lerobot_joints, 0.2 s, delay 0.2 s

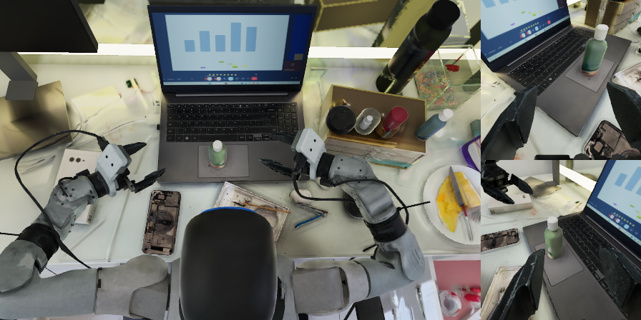R joints -19 -62 -7 -32 64 39 36, 270 -80 155, 42 86 -29, 90 -44 2, 51. L joints -54 114 -83 -22 -82 -25 -35, 264 164 114, 57 -76 -32, -80 -60 0, 67. Camera -8 10 839, 35 -4 -94, -2 -100 4
{"right_j1.pos": -18.5, "right_j2.pos": -62.4, "right_j3.pos": -6.6, "right_j4.pos": -32.1, "right_j5.pos": 63.7, "right_j6.pos": 39.3, "right_j7.pos": 36.1, "right_grip.pos": 62, "left_j1.pos": -53.8, "left_j2.pos": 113.8, "left_j3.pos": -82.8, "left_j4.pos": -22.1, "left_j5.pos": -82.3, "left_j6.pos": -25.2, "left_j7.pos": -35.1, "left_grip.pos": 81}

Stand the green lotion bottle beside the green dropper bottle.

{"right_j1.pos": -31.1, "right_j2.pos": -56.0, "right_j3.pos": 9.6, "right_j4.pos": -30.0, "right_j5.pos": 59.9, "right_j6.pos": 41.0, "right_j7.pos": 32.6, "right_grip.pos": 61, "left_j1.pos": -53.4, "left_j2.pos": 114.5, "left_j3.pos": -83.1, "left_j4.pos": -22.3, "left_j5.pos": -83.2, "left_j6.pos": -25.4, "left_j7.pos": -35.0, "left_grip.pos": 82}
